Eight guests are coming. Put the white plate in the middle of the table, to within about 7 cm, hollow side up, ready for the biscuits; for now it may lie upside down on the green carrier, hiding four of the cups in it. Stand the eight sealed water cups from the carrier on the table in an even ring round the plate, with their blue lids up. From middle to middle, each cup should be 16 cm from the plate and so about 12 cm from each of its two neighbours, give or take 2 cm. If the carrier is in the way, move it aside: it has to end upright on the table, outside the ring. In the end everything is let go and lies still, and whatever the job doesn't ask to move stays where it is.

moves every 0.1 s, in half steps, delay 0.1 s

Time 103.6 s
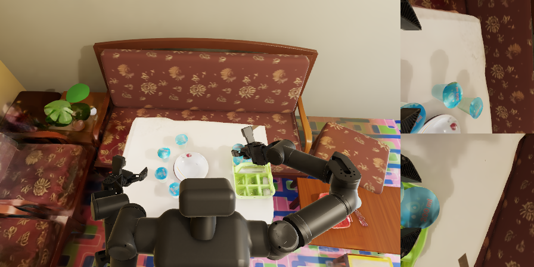C557 R552790411477581554592500539069e619698323 L424775381526558578595498470109e425763261

R495526512498500498493
R497518508498500498493
R496510504498502500474
R498506498498502500477
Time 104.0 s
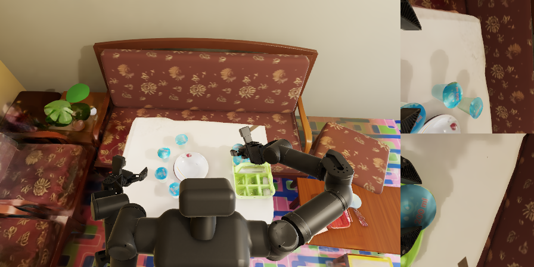C557 R551793413477582553592500539059e617700326 L424775381526558578595498470109e425763261

R500502498500500500484
R502504498500500500485
R502504498500500500486
R502504498500500500486
R502504498
R502504498
R500486498
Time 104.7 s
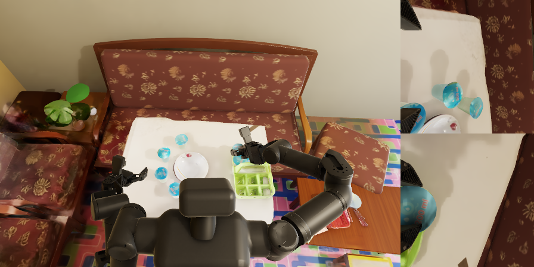C557 R551793413477581553592500539057e617699326 L424775381526558578595498470109e425763261

R500468498
R500442500
R499422508
R497420510
